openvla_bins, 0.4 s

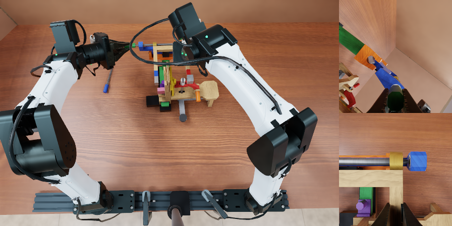R 56 -186 676, -5 -20 98, 100 -5 4, 12. L -140 -219 685, 80 -35 48, -1 -82 -58, 14. Camera 787, 0 -31 -95

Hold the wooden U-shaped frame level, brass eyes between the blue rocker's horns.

128 128 128 128 128 128 0 131 127 128 128 128 128 0
